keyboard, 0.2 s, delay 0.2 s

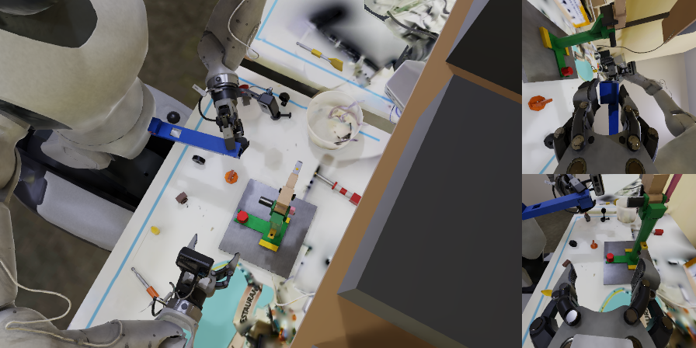R -95 1045 152, 38 26 89, 91 4 -41, 99. L -63 1023 372, 18 -1 -98, -19 -98 -2, 33. Camera 1199, 0 96 29, 100 0 0

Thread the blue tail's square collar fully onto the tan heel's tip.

R> z2 L> a1 s11 k1 q3 j3 x33
